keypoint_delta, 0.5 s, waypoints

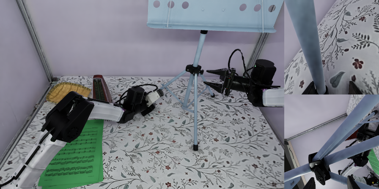R 264 441 621, -91 4 42, -12 93 -34, 45. L 41 641 707, 51 39 77, 52 57 -63, 45. Camera 671, 0 65 76, 100 1 0

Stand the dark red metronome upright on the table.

R508498490498497500500506499 L500477500509484505500478505
